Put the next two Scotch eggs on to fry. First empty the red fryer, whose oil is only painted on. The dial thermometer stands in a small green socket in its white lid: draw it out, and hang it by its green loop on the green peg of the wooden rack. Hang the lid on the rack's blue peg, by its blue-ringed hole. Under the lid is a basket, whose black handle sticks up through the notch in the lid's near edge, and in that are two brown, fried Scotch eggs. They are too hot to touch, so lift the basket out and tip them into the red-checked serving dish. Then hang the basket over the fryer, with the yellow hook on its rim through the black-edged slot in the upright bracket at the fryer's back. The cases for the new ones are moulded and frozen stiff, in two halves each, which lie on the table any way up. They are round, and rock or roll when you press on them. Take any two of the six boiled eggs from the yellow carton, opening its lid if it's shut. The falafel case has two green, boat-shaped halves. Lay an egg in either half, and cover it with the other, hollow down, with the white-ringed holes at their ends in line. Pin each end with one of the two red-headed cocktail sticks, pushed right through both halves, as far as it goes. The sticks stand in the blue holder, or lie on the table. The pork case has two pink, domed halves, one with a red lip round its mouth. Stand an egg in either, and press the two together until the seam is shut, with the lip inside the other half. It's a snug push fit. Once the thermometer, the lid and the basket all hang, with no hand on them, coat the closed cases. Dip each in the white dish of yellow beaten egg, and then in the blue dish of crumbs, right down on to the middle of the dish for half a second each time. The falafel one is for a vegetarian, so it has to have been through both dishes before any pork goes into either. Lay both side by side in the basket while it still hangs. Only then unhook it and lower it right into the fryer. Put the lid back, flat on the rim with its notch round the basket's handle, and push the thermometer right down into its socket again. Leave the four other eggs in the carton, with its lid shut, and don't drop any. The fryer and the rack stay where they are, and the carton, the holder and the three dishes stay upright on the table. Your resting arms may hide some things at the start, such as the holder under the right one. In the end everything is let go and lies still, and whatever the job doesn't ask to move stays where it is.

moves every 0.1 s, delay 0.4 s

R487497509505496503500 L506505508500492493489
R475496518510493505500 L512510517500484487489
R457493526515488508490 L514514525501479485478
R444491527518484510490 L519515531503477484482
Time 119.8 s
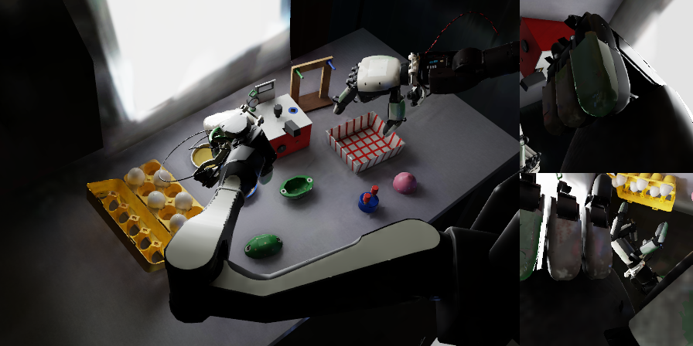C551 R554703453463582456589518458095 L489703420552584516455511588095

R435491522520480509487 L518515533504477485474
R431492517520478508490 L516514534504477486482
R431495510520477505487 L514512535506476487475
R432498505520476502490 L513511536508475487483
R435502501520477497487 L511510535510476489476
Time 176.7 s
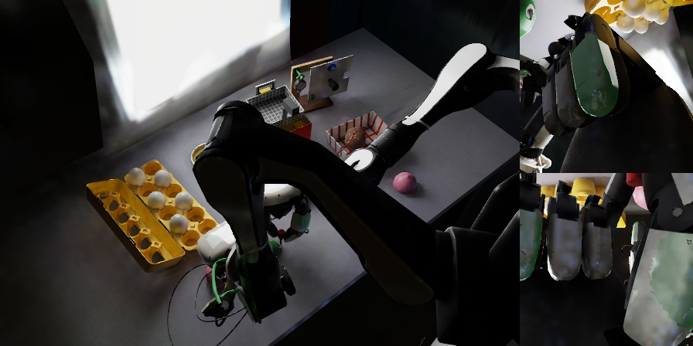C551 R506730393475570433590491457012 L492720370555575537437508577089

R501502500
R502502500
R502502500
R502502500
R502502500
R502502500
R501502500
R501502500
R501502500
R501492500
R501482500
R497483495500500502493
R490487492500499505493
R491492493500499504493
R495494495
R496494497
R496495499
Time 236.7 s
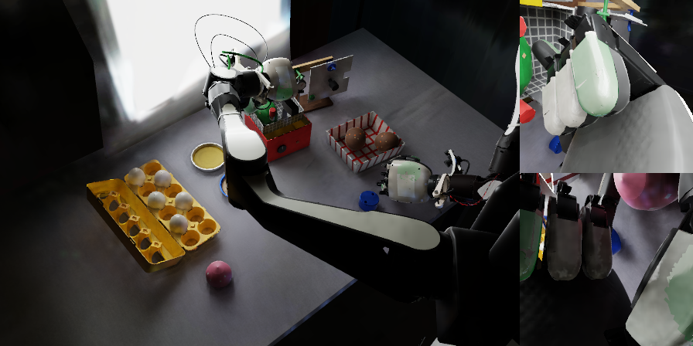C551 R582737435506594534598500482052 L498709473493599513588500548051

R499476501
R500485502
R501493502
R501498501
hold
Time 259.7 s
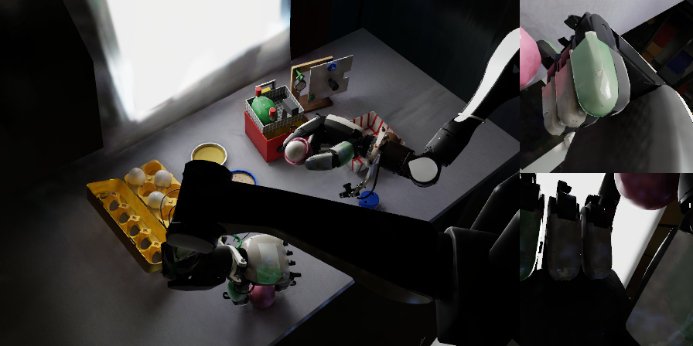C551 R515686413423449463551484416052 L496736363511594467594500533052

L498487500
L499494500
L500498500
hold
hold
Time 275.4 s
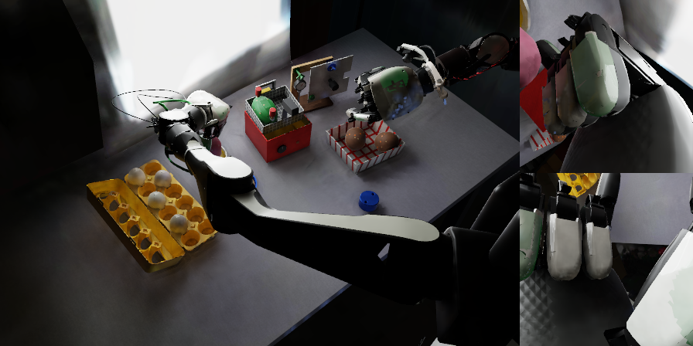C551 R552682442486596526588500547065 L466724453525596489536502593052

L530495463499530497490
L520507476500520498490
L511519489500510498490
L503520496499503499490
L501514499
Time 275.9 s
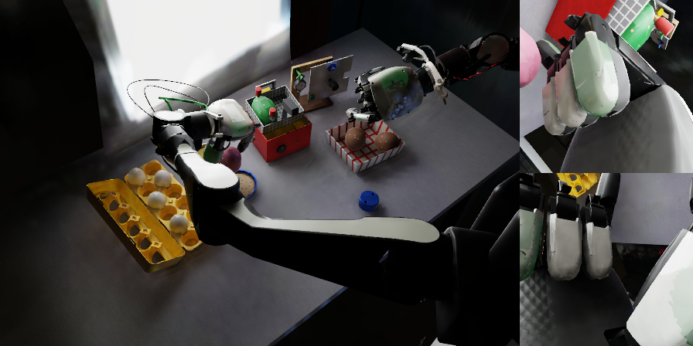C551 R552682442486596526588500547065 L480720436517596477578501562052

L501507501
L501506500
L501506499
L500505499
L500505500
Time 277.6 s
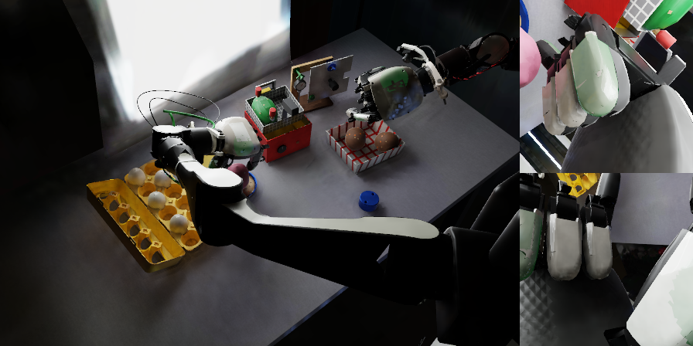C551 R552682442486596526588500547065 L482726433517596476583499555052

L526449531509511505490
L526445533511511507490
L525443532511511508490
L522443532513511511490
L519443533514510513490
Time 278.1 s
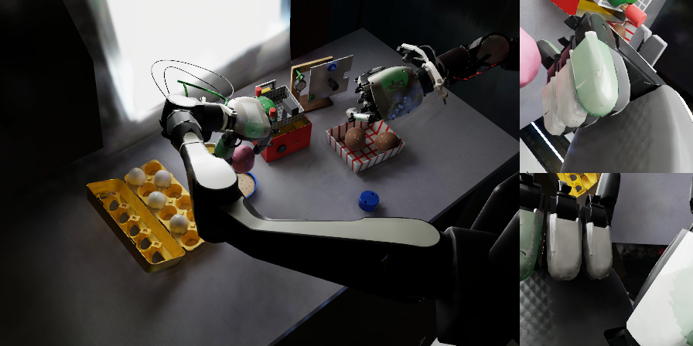C551 R552682442486596526588500547065 L486711439505598479588505547052

L522457539516511516490
L525470546519513518490
L530499546517514517490
L533520544515514516490
L532533535511513513490
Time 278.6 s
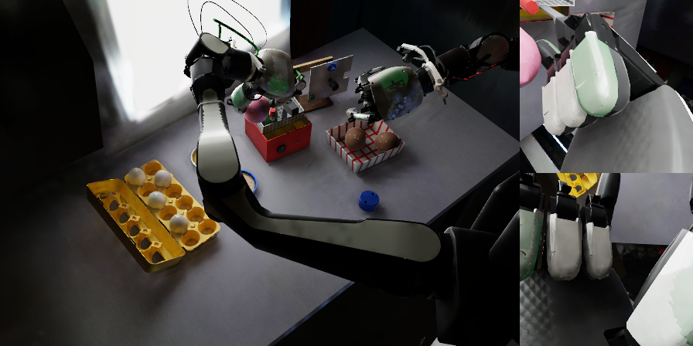C551 R552682442486596526588500547065 L495687455482598501593517532052

L529535529509512511490
L518529518506506506490
L508523510503501502490
L502511505
L498501503
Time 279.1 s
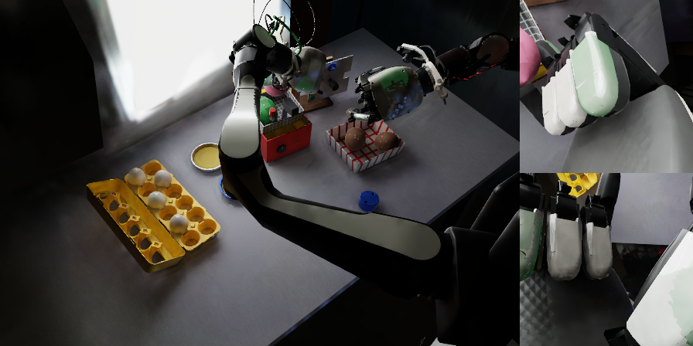C551 R552682442486596526588500547065 L509696474460586532592537515052

L496496502
L496495502
L497495501
L497495501
L497495501
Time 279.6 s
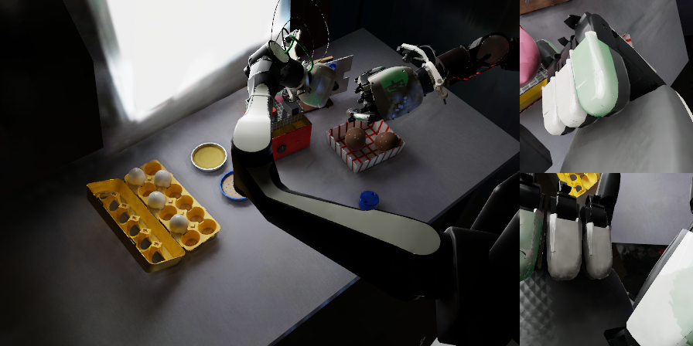C551 R552682442486596526588500547065 L513703477458584535591540514052

L497495501
L497495501
L497495502
L496495502
L497495501
L497495501
L497495501
L497495501
L497495501
L497495502
L496495502
L497495501
L497495501
L497495501
L497495501
L497495501
L497495502
L497495502
L495501502499499499490
L494506503
L493507503499498499490
L496507502
L499502502
L499498501
L498497501
L498497501
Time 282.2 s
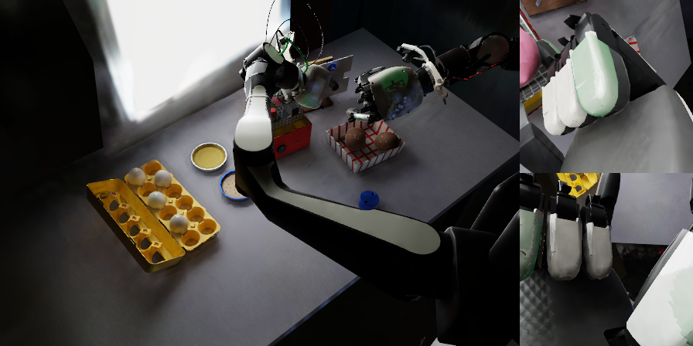C551 R552682442486596526588500547065 L510705477458584534591540515052

L498497501
L498497501
L498497501
L498498500
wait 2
L500499500500500500514
L500499500500500500513
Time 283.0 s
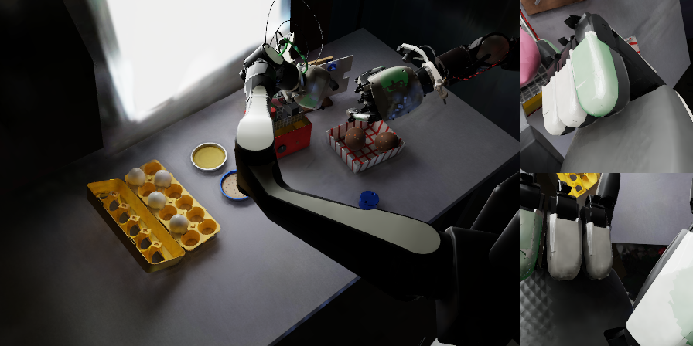C551 R552682442486596526588500547065 L510706477458584533591539515052

L500499500500500499509
L500499500500500499505
L499499500500500500505
L499499500500500500505
L504486503
L509472505
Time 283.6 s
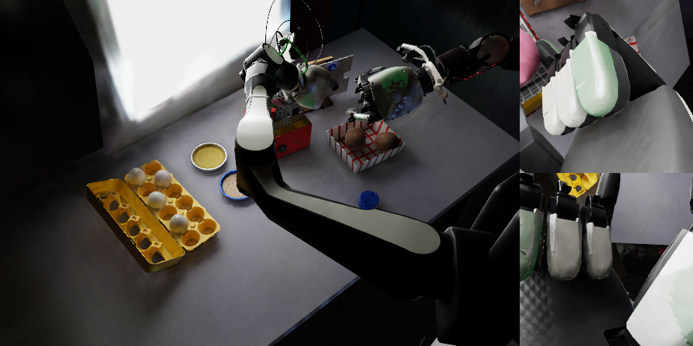C551 R552682442486596526588500547065 L510706477459585533591539515053

L491465497502493498500
L471467486502486497500
L455474471502481495500
L441479463503478494500
L442480455504477492496
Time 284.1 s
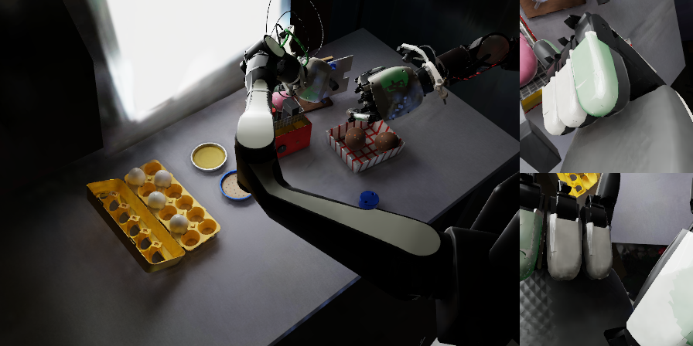C551 R552682442486596526588500547065 L511698479458585532591538519054

L447480451504476491500
L457479446505476489500
L463479443506477488500
L469486439505476486500
L474492436505474484500
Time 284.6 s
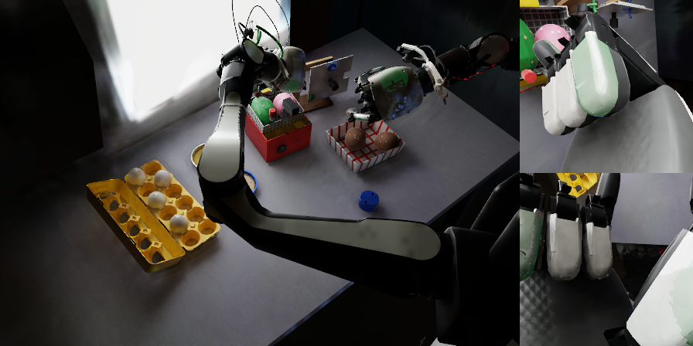C551 R552682442486596526588500547065 L491688462461590519582525551054

L479504439503473483494
L482514442501472483494
L480528449498471484494
L479536454496471485500
L475540460496473489500
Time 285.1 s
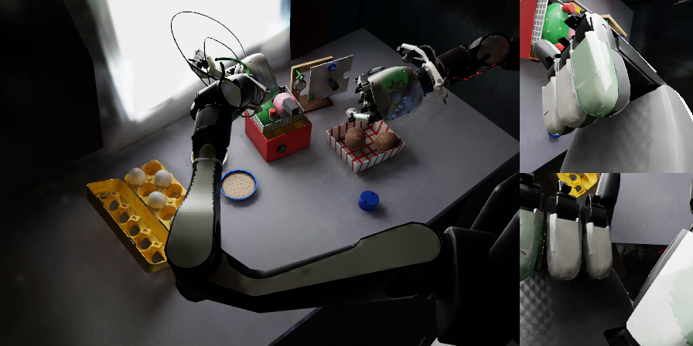C551 R552682442486596526588500547065 L479683435481597512557501582053

L473541464495475492500
L473539464496475493500
L472535463497476495500
L472528463499478496495
L471523463501480498495
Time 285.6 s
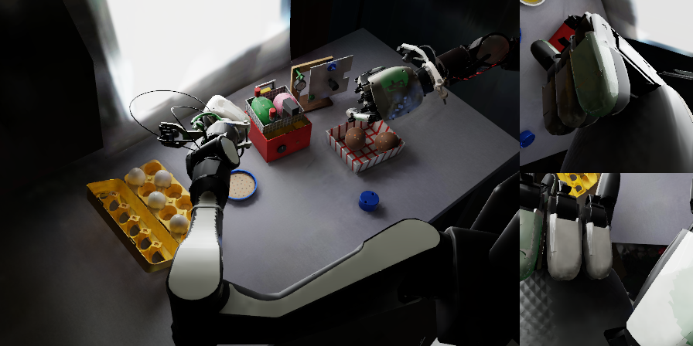C551 R552682442486596526588500547065 L469700415503600502512498599047

L471516464502483500495
L472512464503485501500
L473506466504487502500
L475501467505489502500
L478495471506492502500
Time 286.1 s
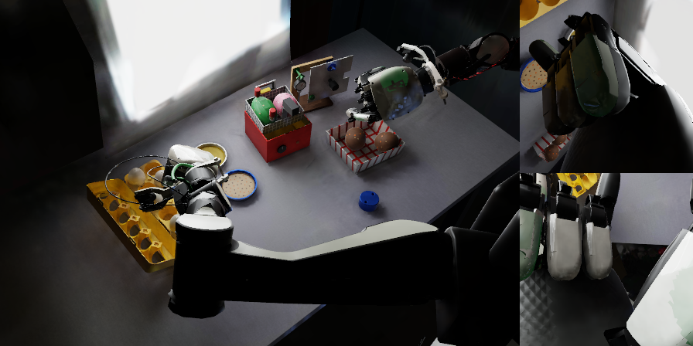C551 R552682442486596526588500547065 L457714398513599504474499597043

L480492472506494503500
L484488476507497503495
L488486478507499502495
L494486481507502500495
L499488483507504499500
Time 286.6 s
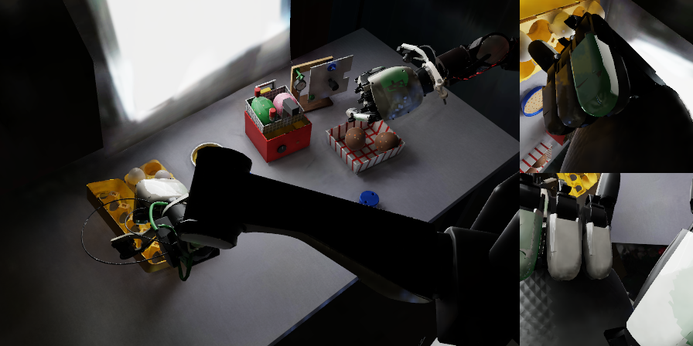C551 R552682442486596526588500547065 L446715383511598517457489590042

L501505487505505499500
L503521491503505499500
L503528494502502498500
L504529496
L502518498
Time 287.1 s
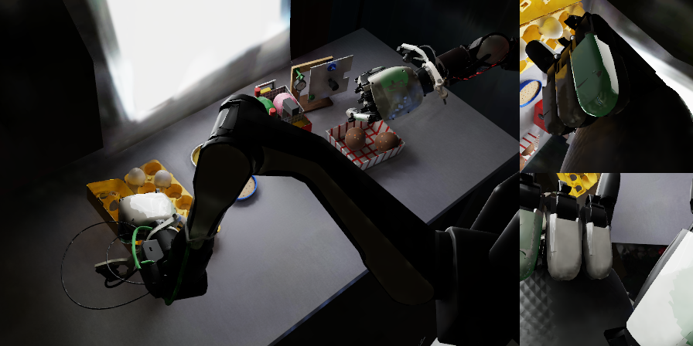C551 R552682442486596526588500547065 L444710375512595529459478589036

L501507500
hold
hold
hold
hold
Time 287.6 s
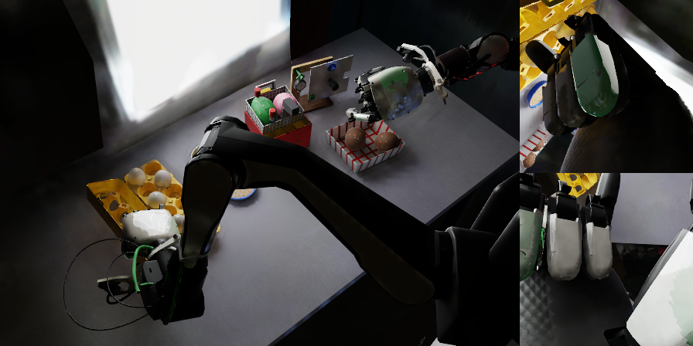C551 R552682442486596526588500547065 L445719373515594530460478589036

L500504501506498494500
L500508501512496488500
L499517498512496489500
L499523496509496490500
L501524496505497494500
L501522497
L501513498500500499466
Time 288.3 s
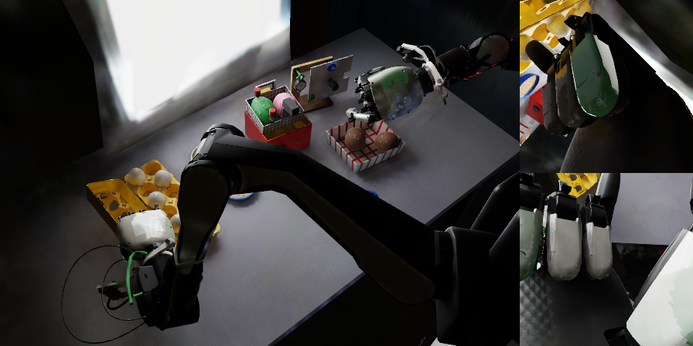C551 R552682442486596526588500547065 L444721375524587543455471584036

L501506500500500499466
L500502500500500500481
hold
hold
hold
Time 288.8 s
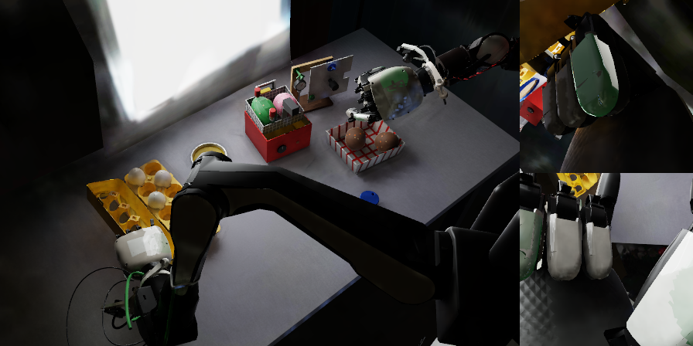C551 R552682442486596526588500547065 L444728374528584547451471582005

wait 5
L501494502494500507500
L503488504489500514500
L507485506485500517500
L509483507483500517500
L511483508483500517500
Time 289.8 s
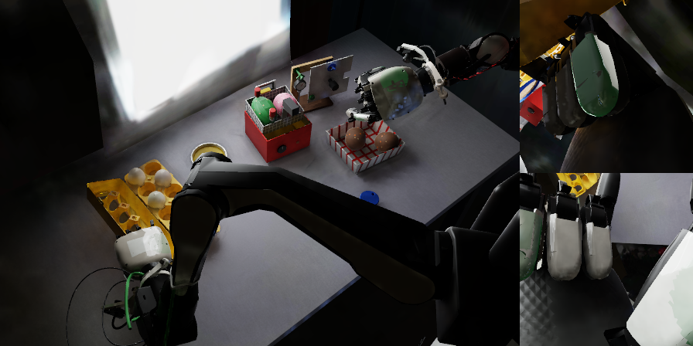C551 R552682442486596526588500547065 L444728374525586545452470582001

L513484509484500517500
L514486509486499515500
L515489510487499514500
L516492511487500513500
L519496511487500512500
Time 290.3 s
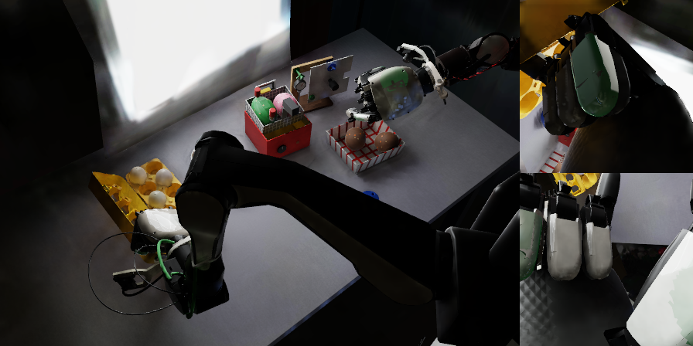C551 R552682442486596526588500547065 L446722376491598516461482590001

L519498512487500513500
L519499513487500513500
L520501514487500514500
L520502514486500516500
L521504514486500516500
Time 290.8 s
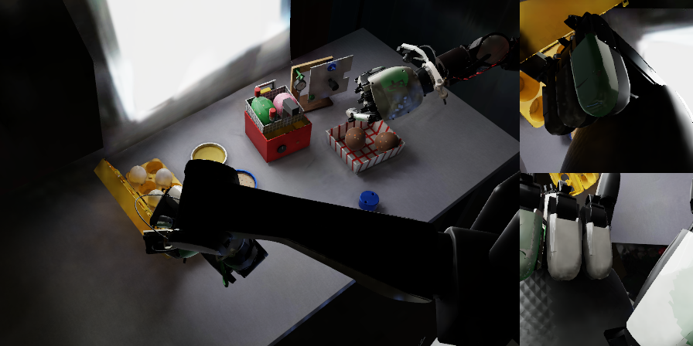C551 R552682442486596526588500547065 L450716380460591490464495593001

L522507515485500516500
L521509515484500516500
L520511514485500516500
L517511512488501513500
L514511509491501509500
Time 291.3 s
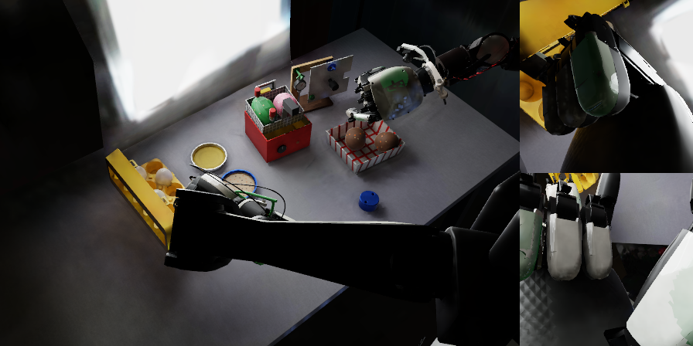C551 R552682442486596526588500547065 L456715385435568466463510592001

L509508505495501504500
L505505503
L502503502
L502502501
L501502501
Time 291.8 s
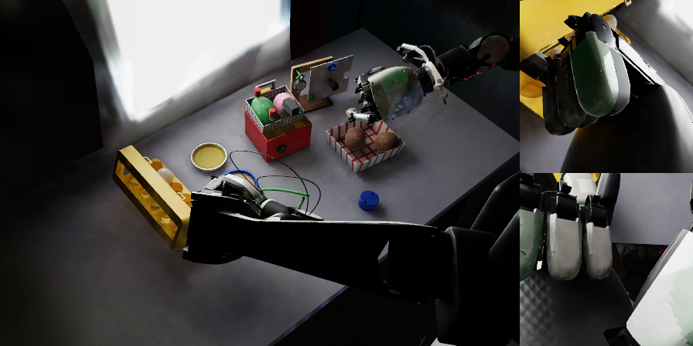C551 R552682442486596526588500547065 L462717389423545454458518589001

L501502501
L502502501
L501501501
L501501501
L501502501
L501502501
L501501502
L501501501
L501502501
L501502501
L501501501
L501501501
L501501501
L501501501
L501501501
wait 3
L500501501500500500532
L500501501500500500532
L500500500500500500524
L500499497500499501515
L499499497500498501510
L499499497500498500507
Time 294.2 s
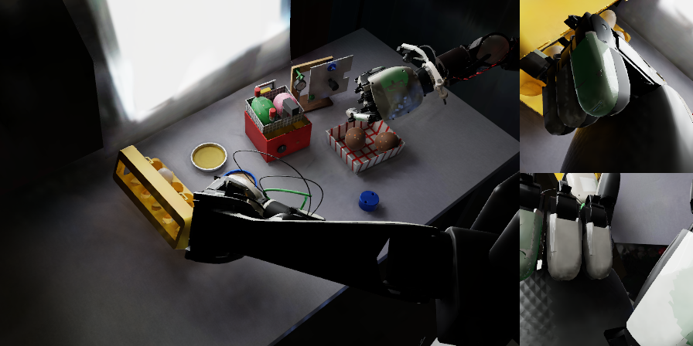C551 R552682442486596526588500547065 L462718390422545456460520590015

L499499497500498500506
L499499497501498501505
L499499497501498501505
R488503507 L509499505
R475506514 L518500513
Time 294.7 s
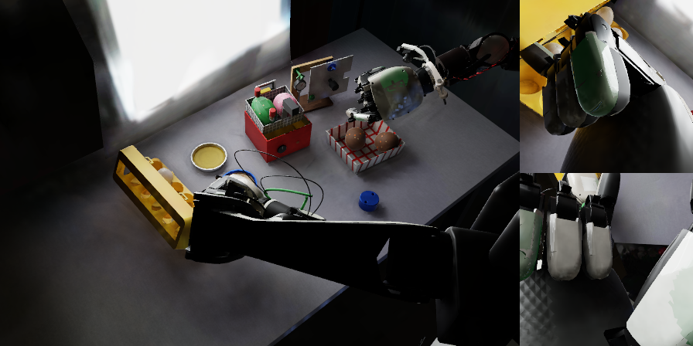C551 R552682442486596526588500547065 L462718390422545456461520590025

R457508521500500499493 L515487515506494491496
R446509525500500500493 L507472511510490483500
R438510524500498500490 L493462502513486478492
R436512523499498500492 L480461491514483477493
R438511522500498500489 L472471484513482475490
R442511520500499500492 L468478483513482475492
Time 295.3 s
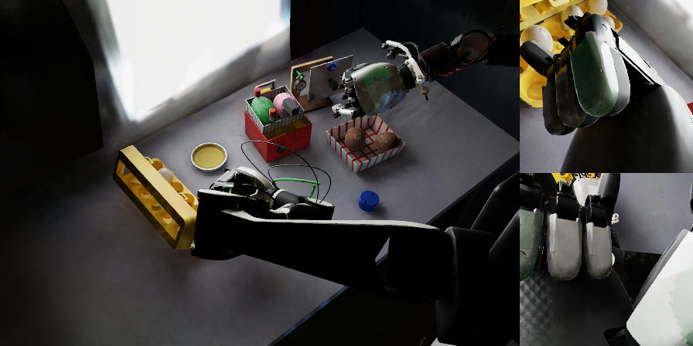C551 R540684450487595527589499546065 L469716396431557455459521589026

R455509514500499499493 L469485485514483475492
R465507510 L471489487516483475495
R479504504 L474493489517483475500
R491503500 L476496490517484475500
R497502498 L477501493518484475500
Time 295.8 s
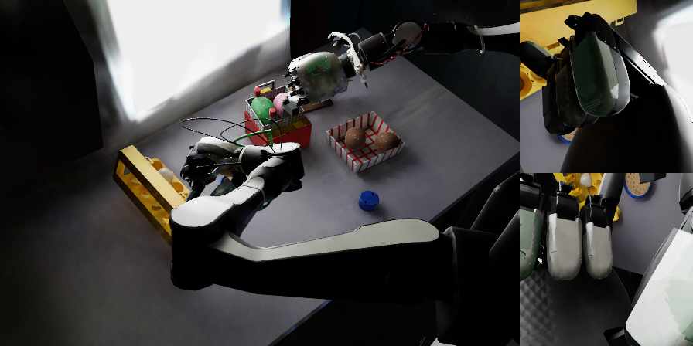C551 R516688462487595527588499547051 L461705394475588459448523582014

L477503494518484475500
L476508494516484475500
L475511495515484476500
L482514499511487480492
L489516503508490484492
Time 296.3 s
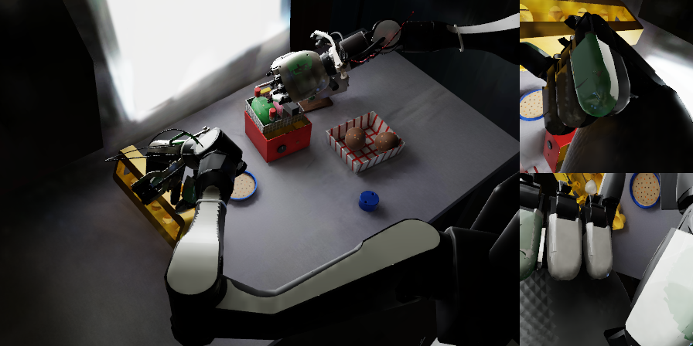C551 R511689463487595527588499547050 L454705394524596487442525577011

L503514509504495491500
L515511513501498497500
L523511517
L527512517
L526515516498501498500
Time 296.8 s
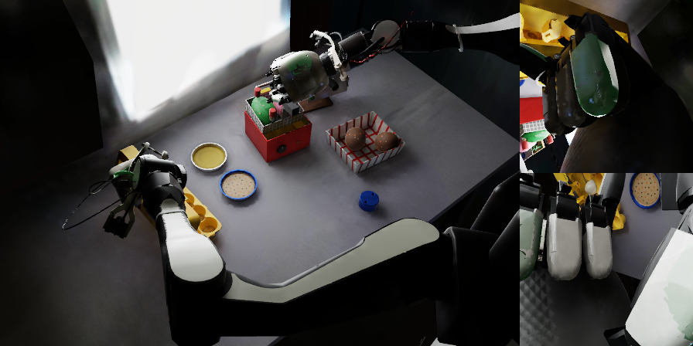C551 R511689463487595527588499547050 L447710394552584512436530571000

L525518514498501498500
L521520512
L518522510
L514522507
L511521504
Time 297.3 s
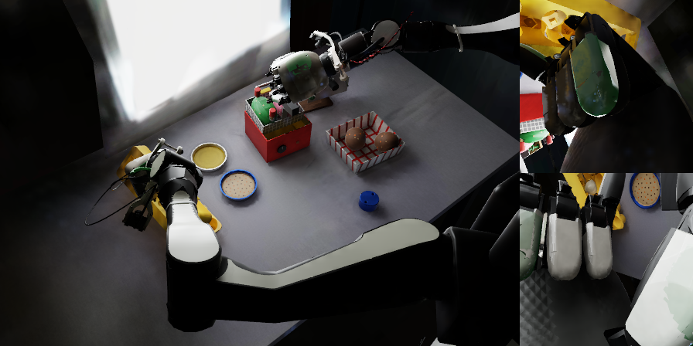C551 R511689463487595527588499547050 L456715403553584514436528572000

L507513501
L502506499
L499502498
L499502498
L499502499
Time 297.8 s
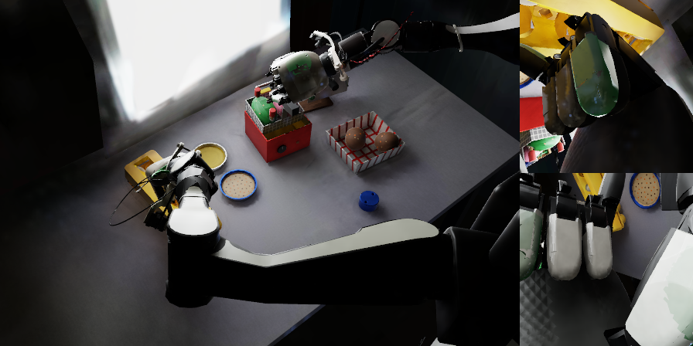C551 R511689463487595527588499547050 L462723407554583512438530573000

L499502498
L499502498
L499502498
L499502498
L499502498
L500502499
hold
R502507497
R504515493
R506521491 L499488499
R507523490 L497475498499499501500
R507520493 L498471500501497500500
R506516495 L499474499502497499500
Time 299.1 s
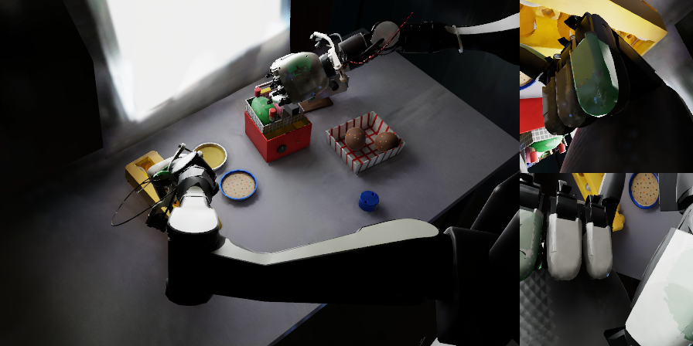C551 R511691462487595527588499547050 L462723407554583512438530572000

R504508498500500499460 L499485498
R502503499500500499460 L499493499
R501500500500500500467 L499498499
R500499500500500501484
R500499500500500500487
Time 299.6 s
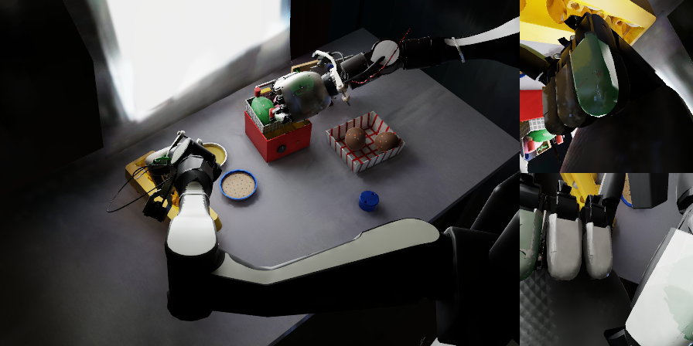C551 R513700459488596526588498548037 L462714407553584512437530572000

R501499500500500500487
R500499500500500500487
R500495503
R499491505499501501490
R499488505
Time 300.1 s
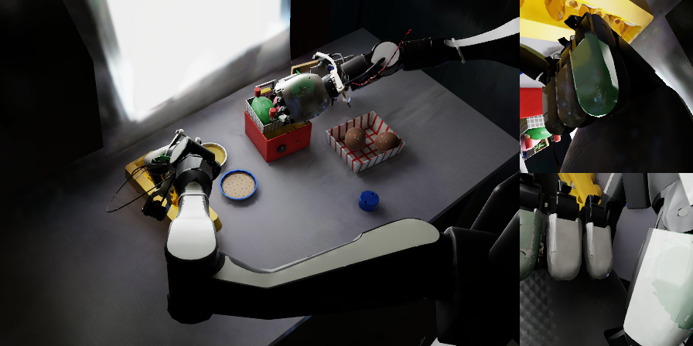C551 R513700459488596527588498548018 L462714407554584512437530572000

R499487506499501502490
R499490504
R499494503
R499496503
R499496503
